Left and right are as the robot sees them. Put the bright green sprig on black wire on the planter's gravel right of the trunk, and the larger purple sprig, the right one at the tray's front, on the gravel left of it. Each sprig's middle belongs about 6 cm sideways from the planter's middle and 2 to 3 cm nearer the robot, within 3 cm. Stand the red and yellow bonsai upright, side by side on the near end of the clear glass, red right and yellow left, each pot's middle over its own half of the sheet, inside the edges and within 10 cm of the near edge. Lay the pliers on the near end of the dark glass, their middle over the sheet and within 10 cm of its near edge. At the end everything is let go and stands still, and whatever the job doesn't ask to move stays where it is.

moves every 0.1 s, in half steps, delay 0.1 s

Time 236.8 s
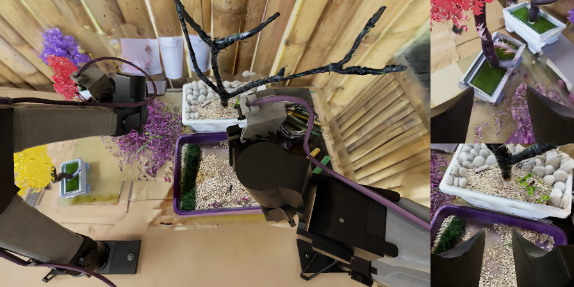C565 R513591299474531591596500528030 L410621336414525544546505589060

L459508514490494510500
L466506513488494508500
L471506510488496508500
L474504510493496507500
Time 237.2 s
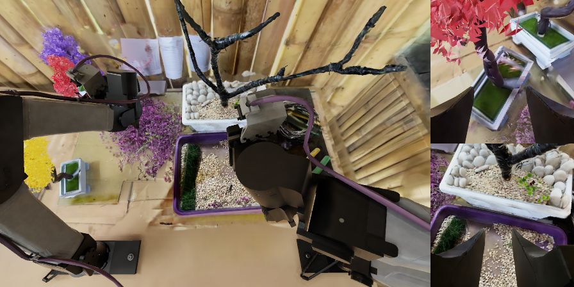C565 R513591299474531591596500528030 L403622339411523539542509590060

L479506506493496507500
L483504505491496505500
L484504507493498504500
L483502508496498504500
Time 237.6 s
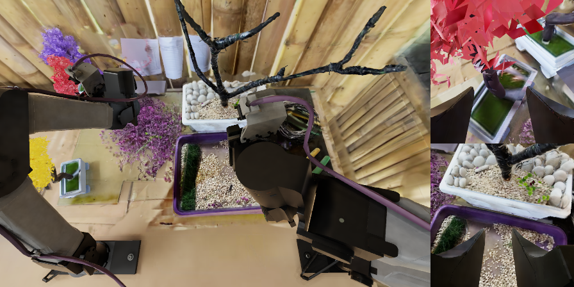C565 R513591299474531591596500528030 L400623340409521536539512591060

L486504505
L489506505494498503500
L490504504
L491504505
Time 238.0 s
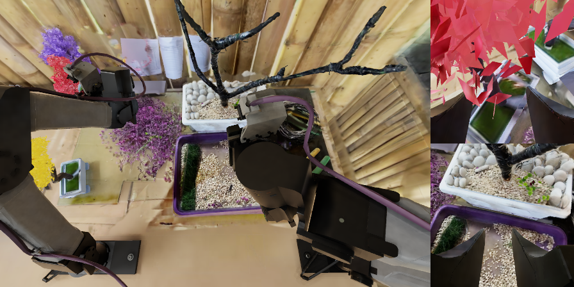C565 R513591299474531591596500528030 L398623341409520535538513592060

L494504503
L498504504
L498504504
L498504504
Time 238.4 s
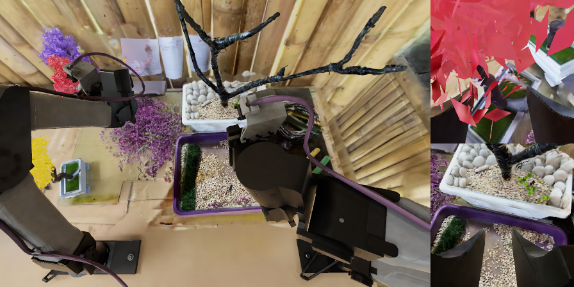C565 R513591299474531591596500528030 L397623341408520534538514592060

L498504504
L500504503
L500504503
L500504503
L500504503
L500504503
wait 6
L499500501500500500460
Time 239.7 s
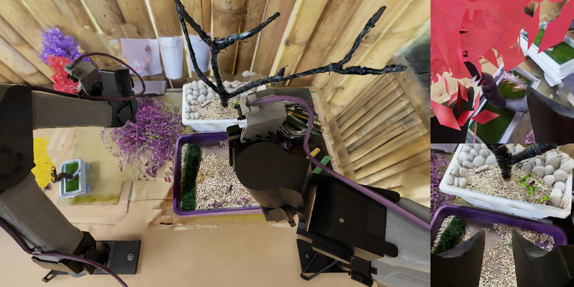C565 R513591299474531591596500528030 L397623341408520534538515592060

L500500500500500500460
L500500500500500500460
L501500501500502500479
L503502503499502499486
